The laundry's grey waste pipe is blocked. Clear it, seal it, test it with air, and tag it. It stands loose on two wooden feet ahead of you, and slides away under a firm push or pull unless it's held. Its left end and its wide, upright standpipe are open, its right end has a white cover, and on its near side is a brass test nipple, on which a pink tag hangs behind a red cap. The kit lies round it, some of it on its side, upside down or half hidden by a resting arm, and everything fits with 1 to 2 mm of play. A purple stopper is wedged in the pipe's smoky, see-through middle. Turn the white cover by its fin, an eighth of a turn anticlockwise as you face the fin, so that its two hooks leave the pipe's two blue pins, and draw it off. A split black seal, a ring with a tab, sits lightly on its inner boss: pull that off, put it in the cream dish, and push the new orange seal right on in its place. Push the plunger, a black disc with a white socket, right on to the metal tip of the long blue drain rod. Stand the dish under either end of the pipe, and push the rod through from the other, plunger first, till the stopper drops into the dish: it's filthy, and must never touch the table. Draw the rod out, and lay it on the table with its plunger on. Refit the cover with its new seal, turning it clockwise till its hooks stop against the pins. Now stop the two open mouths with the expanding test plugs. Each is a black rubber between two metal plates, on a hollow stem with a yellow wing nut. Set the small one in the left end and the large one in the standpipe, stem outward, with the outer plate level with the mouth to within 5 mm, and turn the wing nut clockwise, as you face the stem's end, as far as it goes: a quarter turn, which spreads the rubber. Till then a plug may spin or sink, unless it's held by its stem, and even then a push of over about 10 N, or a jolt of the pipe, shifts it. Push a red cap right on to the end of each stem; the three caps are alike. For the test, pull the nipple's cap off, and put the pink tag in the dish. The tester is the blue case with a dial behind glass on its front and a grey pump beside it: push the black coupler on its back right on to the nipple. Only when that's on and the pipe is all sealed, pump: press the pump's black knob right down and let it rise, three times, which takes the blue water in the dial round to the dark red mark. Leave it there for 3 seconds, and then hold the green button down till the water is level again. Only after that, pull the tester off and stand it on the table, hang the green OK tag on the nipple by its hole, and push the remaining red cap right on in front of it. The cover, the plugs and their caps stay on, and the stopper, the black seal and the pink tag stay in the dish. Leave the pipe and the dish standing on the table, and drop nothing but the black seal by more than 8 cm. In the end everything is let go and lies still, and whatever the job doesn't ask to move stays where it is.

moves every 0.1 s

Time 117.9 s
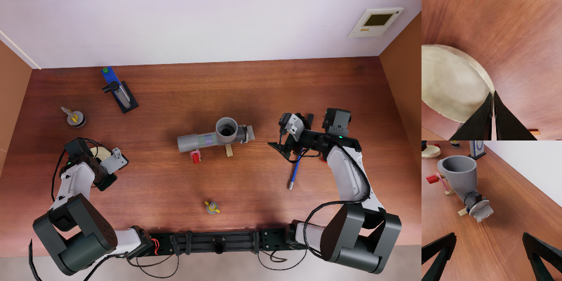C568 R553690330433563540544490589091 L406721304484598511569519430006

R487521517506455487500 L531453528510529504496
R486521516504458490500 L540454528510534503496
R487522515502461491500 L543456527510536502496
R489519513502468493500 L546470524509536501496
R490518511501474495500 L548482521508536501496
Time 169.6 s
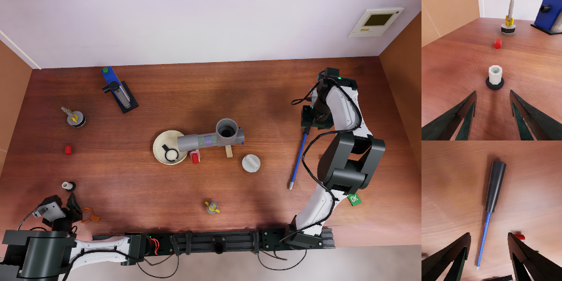C568 R591708344507599492597491477051 L368717288472540587594495533050

R513521524507522512500 L503491506505504503500
R505518512504512509500 L505492504504503502500
R500514506502506507500 L505492503504503502500
R497508502501503506500 L505492503504503502500
R498505501501502505500 L505492503504503502500
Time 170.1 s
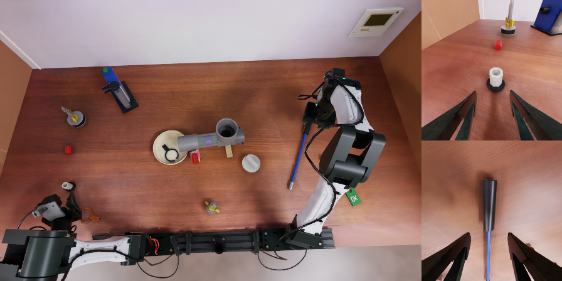C568 R594713349501600495594497465051 L368716289472540587594496533050

R498505500501502505500 L505492503504504502500
R498504500501502505500 L505493503503504502500
R498504499500502505500 L505493503503504502500
R498504498500502505500 L505492503503503503500
R498504498500502505500 L504492503503503503500
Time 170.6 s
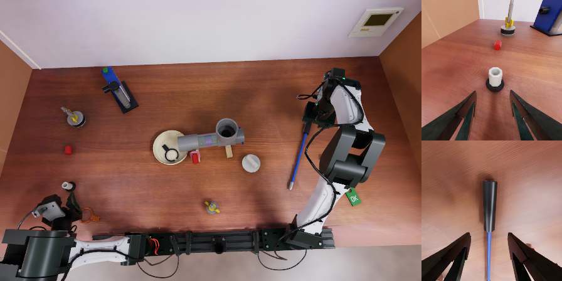C568 R594713349501600496593497464051 L368716289472540587594494532050

R498504498500502505500 L504492503503503503500
R498504498500502505500 L504492503503503503500
R498504498500502505500 L504492503503503503500
R499504498500501504500 L504492503503503503500
R498504498 L504492503503503503500
R498503498 L504492503503503503500
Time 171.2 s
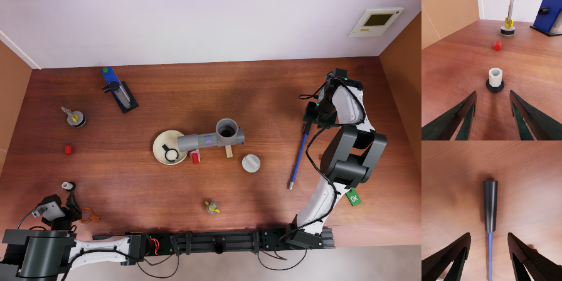C568 R593714349498600496593501463051 L368716289472539588595495532050

R499503498 L505493503503503503500
R499503498 L505495502502503502500
R499503498 L505497501
R499503498 L504498501
R499503498 L503498500
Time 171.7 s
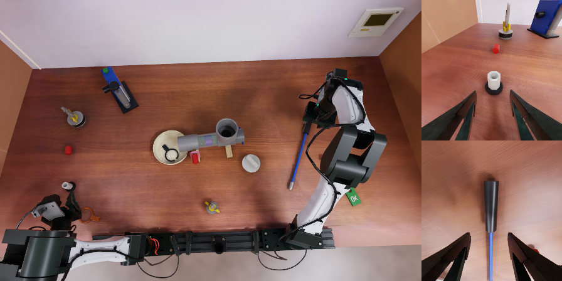C568 R593714349497600497593501463051 L368715289474537589595496530050

R500503498 L503498500
R500503498 L503498500
R500503498 L502498500
R500502498 L502498500
R500502498 L502498500
R500502498 L502498500
R500502498 L502498500
R500502498 L502498500
R500502498 L501498500
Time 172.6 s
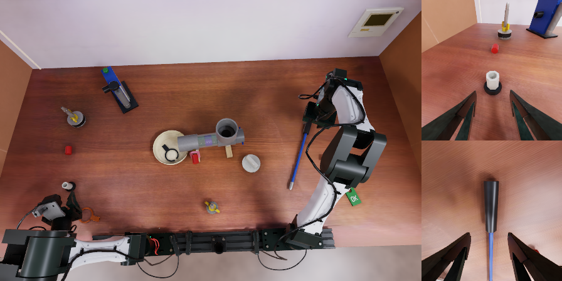C568 R593714349497600496593501463051 L369715289474537589595495529050

R500502498 L501498500
R500501498 L501498500
R499501499 L501498500
L501498500
L501498500
R500505499 L499500503500498499500
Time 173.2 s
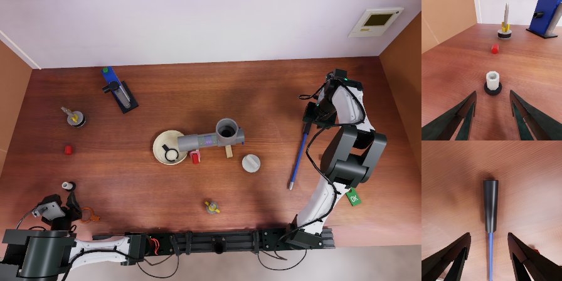C568 R593714349497600496593501463051 L369715290474537589596497529050

R500509500 L496503507500497497500
R500515500499501500500 L495507512500497496500
R501517500 L495513512499496494500
R501517499 L495517511499495492500
R501511499 L495518506498495492500
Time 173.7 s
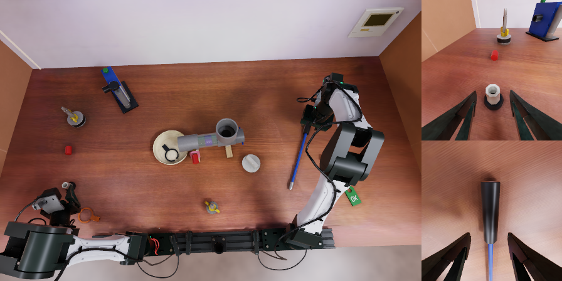C568 R593720349497600496593501462051 L367713295474534590596499528050

R501508499 L495516505498495493500
R501507500 L494514505498496495500
R501508499 L494513506498497496500
R500509499 L493513506498497497500
R500507499 L492511504499497498500
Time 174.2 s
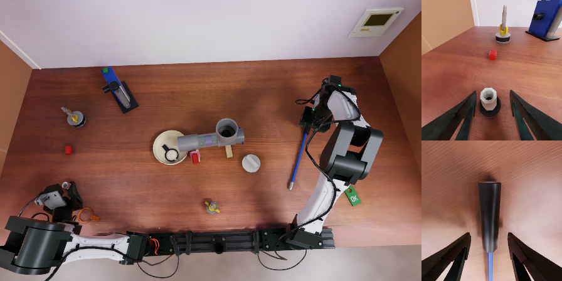C568 R593723350497600496593501462051 L368715299475535590596497527050

R500506499 L491511503499497498500
R501505499 L492510503499497498500
R500504499 L492509502498497498500
R500502499 L492508501498497498500
L491508499498497498500
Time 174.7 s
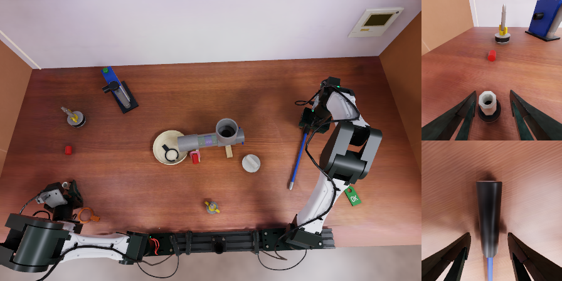C568 R593725349497600496593501462051 L368716300476534591596498527050

L492508499498497498500
L493509499498497498500
L493509498498497498500
L493509498498497498500
L493509498498497498500
L493509499498497498500
L493509499498497498500
L495508499499497498500
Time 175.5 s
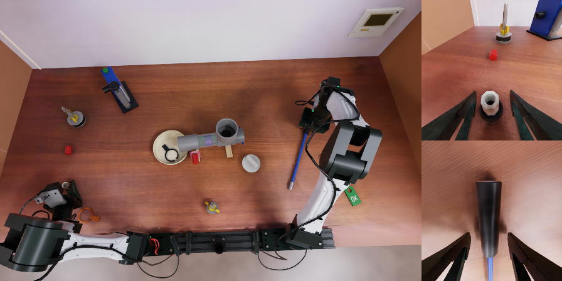C568 R593725349497600496592501462051 L367716300475535590596498527050

L495506499499497498500
L496506499499497498500
L496506499499498498500
L496506499
L496505499
L496505499
L496505499
L496505499
L496505499
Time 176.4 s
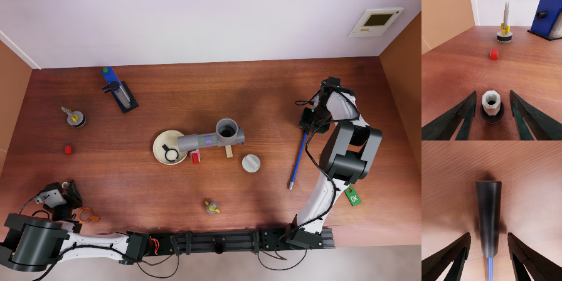C568 R593725349497600496592501462051 L366717300475535590596498528050

L497505499
L498504499
L499502499
L499502499
hold
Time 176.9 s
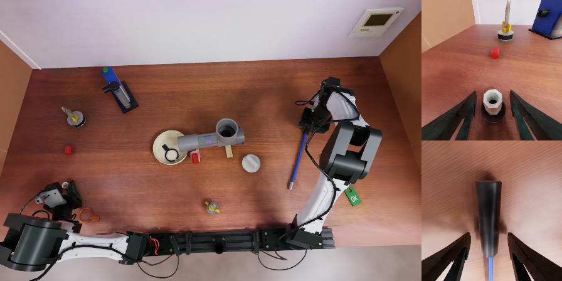C568 R593725349497600496592501462051 L366717300475536590596497528050

R500500500500500500460 L499502499500498499462
R500500500500500500460 L498502499499498499462
R500500500500500500481 L498502499499498499480
R500500500500500500490 L499502499499499500491
R500500500500500500490 L499502499499499500491
R500500500500500500490 L499501499499499500491
R502487505503500499490 L498495499
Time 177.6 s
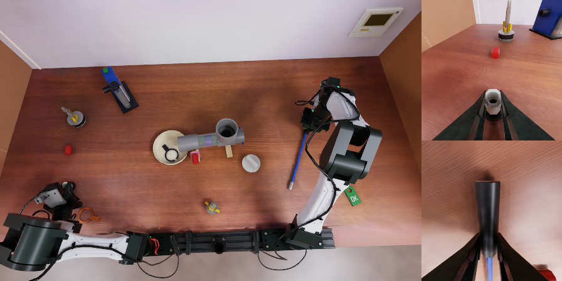C568 R593725349497600496592501462022 L366718300474536590596496529022

R503474510506500498490 L497489499500499502490
R501468505505501499490 L502483498499499502490
R499462501504501500490 L508477497498500503490
R490454495506504501490 L516472497494503508490
R483447493511507501490 L524473496489506513490
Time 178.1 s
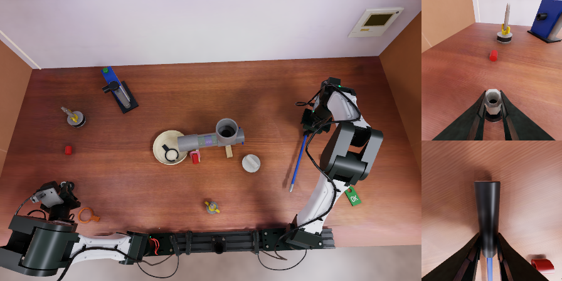C568 R592722345495600492591501459022 L368712299476541588596494529022

R472446477513511503490 L540480496483510516490
R463452463513514505490 L549486494478513519490
R456460454512515506490 L557490493475514519490
R455465452512516507490 L558493491474514519490
R455468454511518508490 L555490491473513519490
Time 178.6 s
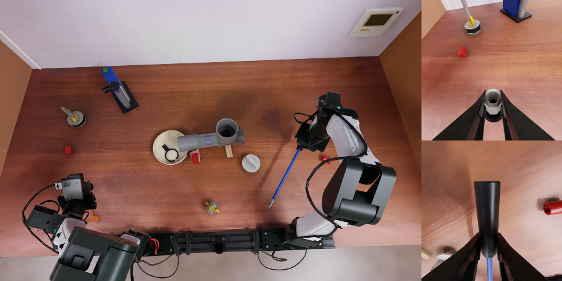C568 R578709326490599503583510445022 L393706298486563577599510509022

R456471458511520508490 L551487491473511519490
R454478480510522509490 L549488490474509518490
R453484499509525510490 L547489490475506517490
R453490520509524510490 L541490492477505516490
R453493526508524510490 L536488495480502514490
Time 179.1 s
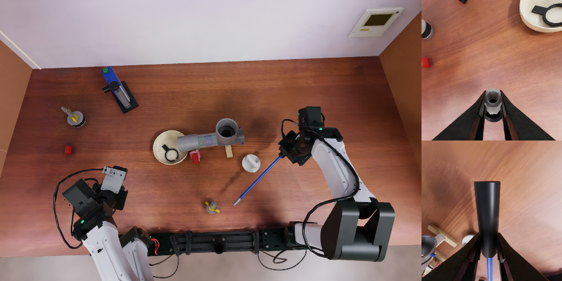C568 R560705323485597517566523428022 L423704296492585553594523476022

R458492529508519509490 L532484498483500514490
R463495526506516508490 L531482501486499513490
R473494522505511506490 L535480503488500512490
R479489520506506504490 L540481505488501511490
R486486516506504503490 L548488504486503510490
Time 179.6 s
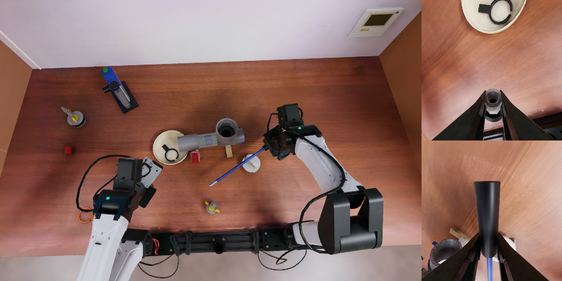C568 R549707330481595523553530420022 L446701293489595529583525449022

R490484515506502502490 L554492505485505510490
R493483514506501501490 L558501503484507509490
R494483514506500501490 L560508503484509508490
R495483514506499501490 L560514502483510508490
R495483514506499501490 L561517500481511508490
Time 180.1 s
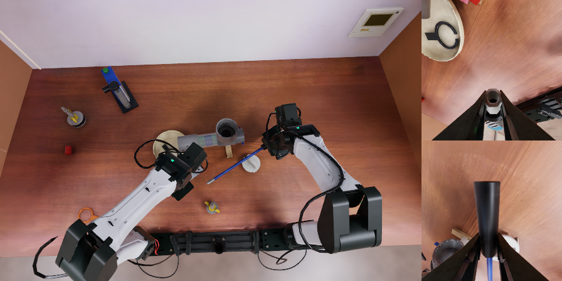C568 R548707330481595523551530419022 L472705293477597502566518427022

R495483513506499500490 L558516502483510506490
R495483513507499500490 L553514504486508505490
R495483513507499501490 L540508507492505502490
R496483513506499501490 L531504509496502501490
R496484512506499500490 L518499506
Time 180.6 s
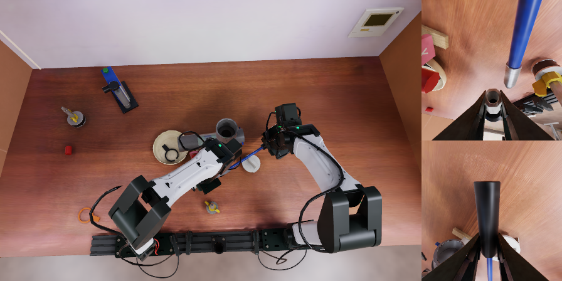C568 R548707331480595523551530419022 L490711294469594490556510418022

R495484512506499500490 L512499505
R496484512506499500490 L505499502
R496484512506499500490 L503500501
R496484512506499500490 L502500499
R496484512506499500490 L502500499
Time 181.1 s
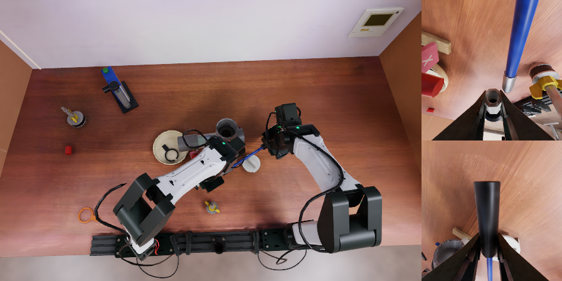C568 R548707331480595524551530419022 L492710295469594490556510418022

R496484512506499500490 L502500499
R496486510505499500490 L502500499
R498489506504499500490 L502500500
R499493503 L502500500
R500494502
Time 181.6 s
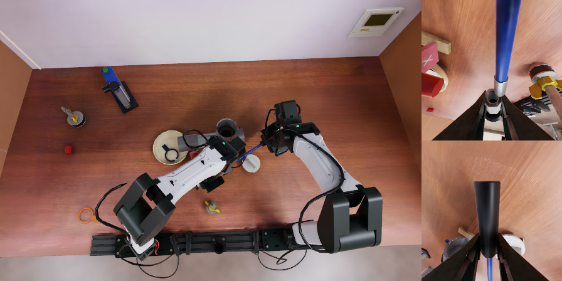C568 R547705333480594526551533421022 L492710295469594490556509418022

R500494502
R500494502
R500494502
R500494502
R500494502
R500494502
R500495502
R500496501
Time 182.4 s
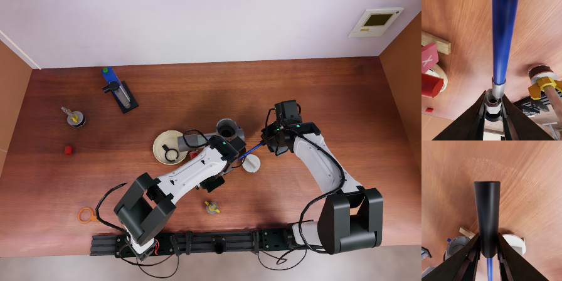C568 R547704333480594527551534421022 L492710295469594489557509418022

R500498501
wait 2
L500500498
L500499497501500499490
L502499497
L503498498
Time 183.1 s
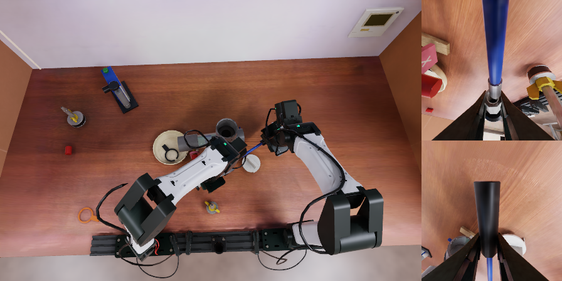C568 R547704333480594528551534421022 L493710295469595490556509418022

L504498500
L505498502
L504498502
L502500501
hold
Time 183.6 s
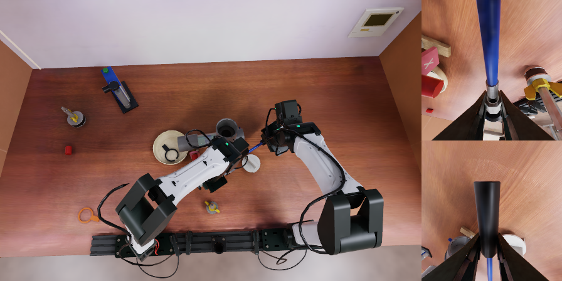C568 R547704334480594528551534421022 L494710295470595490557510418022

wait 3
L501500501
hold
L503500502501500499490
L504500502
L506500504
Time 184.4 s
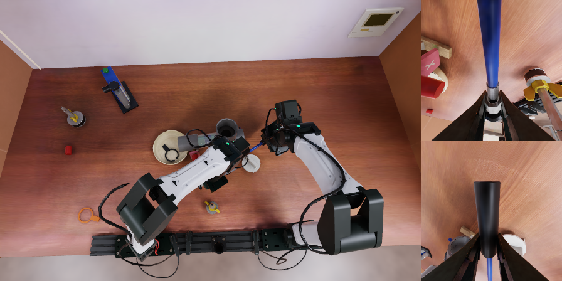C568 R547703334480594528552534421022 L495710296470595491557510418022

L508500505
L509499506
L508499505
L509499506501500499490
L512498507502500497490
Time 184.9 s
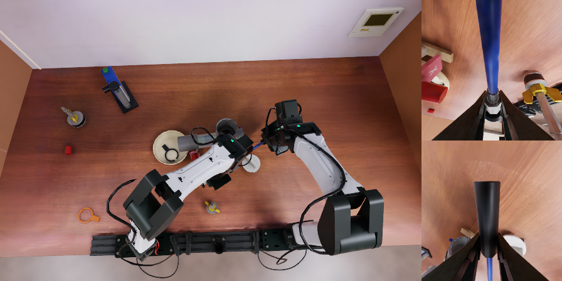C568 R547703334481594529552534422022 L497710297469594490557510418022

R499501499 L514497508502500496490
R498502498 L516496509503500495490
R498502498 L517495509503500495490
R499503497 L513496507503500496490
R499503497 L514496507503500495490
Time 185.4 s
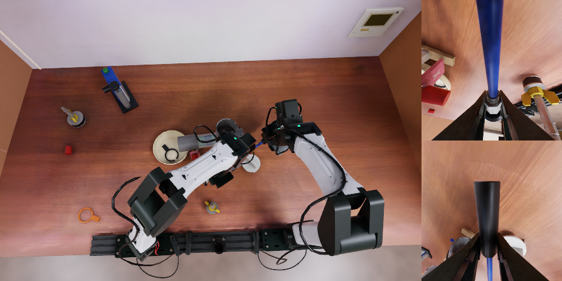C568 R547703334481594529552535422022 L499710299469594489557510419022

R499503497 L516495508504501494490
R498503497 L516494508504501494490
R497504497 L515494508504501494490
R497504497 L515494507504501494490
R497505496498500502490 L515494507504501494490
R497505496497500502490 L515494507504501494490
R497505496497500502490 L514494507504501494490
R496505496497501502490 L514493507504501494490
R496506495497501502490 L514494506504501494490
R496506495497501502490 L514494506504501495490
R496506495497501502490 L514494506504501495490
R496506495497501502490 L514494506504501494490
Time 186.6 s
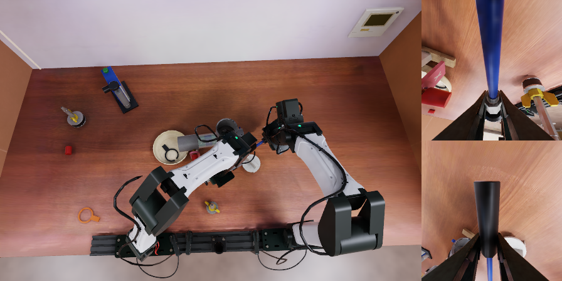C568 R548702335482594530553535423022 L500710299469594489557510419022

R496506495497501502490 L514494506504501494490
R496506495497501502490 L514494506504501494490
R496511489494501503490 L506496505503500497490
R495516484492502504490 L499500505502500500490
R495516485492502504490 L496501503501500501530
R495515485492501503490 L494502501500499502530
R497513488494500502490 L500499503501500500518
R502512491495501500490 L505496505503500499500
